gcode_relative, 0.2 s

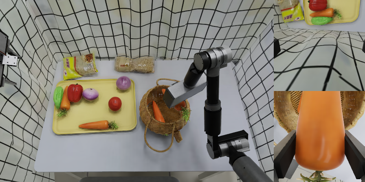R 442 -175 239, 5 3 -100, 49 -87 0, 40. L 460 382 445, 30 -2 -95, -95 0 -30, 82. Camera 79 -8 981, 49 0 -87, 0 -100 0

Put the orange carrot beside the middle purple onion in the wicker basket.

T1 G91 G1 X-0.4 Y-0.7 Z-0.3 A0.0 B0.0 C0.0 S21.9
